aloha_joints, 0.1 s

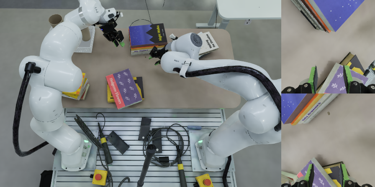R joints 45 -12 -7 -142 35 156 37, 438 -59 149, 26 48 -84, -40 -74 -54, 46. L joints -32 17 21 -100 -37 102 30, 546 142 150, -25 -46 -85, -40 -75 53, 46. Camera -215 16 1171, 40 0 -92, 0 -100 0
[-0.562, 0.292, 0.358, -1.741, -0.646, 1.773, 0.516, 0.52, 0.779, -0.204, -0.121, -2.485, 0.607, 2.729, 0.643, 0.53]

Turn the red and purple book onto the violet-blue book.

[-0.559, 0.275, 0.353, -1.761, -0.619, 1.743, 0.577, 0.52, 0.755, -0.260, -0.014, -2.569, 0.517, 2.815, 0.872, 0.52]
